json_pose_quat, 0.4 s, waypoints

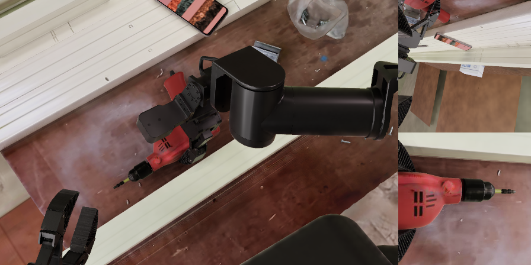R 362 -54 23, 0 38 -92, 100 -5 -2, 64. L 328 139 248, 63 -74 -21, 33 1 94, 71. Camera 157 33 1114, 17 -12 -98, -58 -81 0
{"right": {"position": [0.362, -0.054, 0.023], "rotation": [0.144, -0.712, -0.674, -0.133], "gripper": 0.064}, "left": {"position": [0.328, 0.139, 0.248], "rotation": [0.612, 0.689, 0.363, 0.138], "gripper": 0.071}}

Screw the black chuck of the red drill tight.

{"right": {"position": [0.367, -0.046, 0.113], "rotation": [0.143, -0.678, -0.700, -0.172], "gripper": 0.024}, "left": {"position": [0.295, 0.126, 0.258], "rotation": [0.630, 0.654, 0.419, 0.014], "gripper": 0.065}}
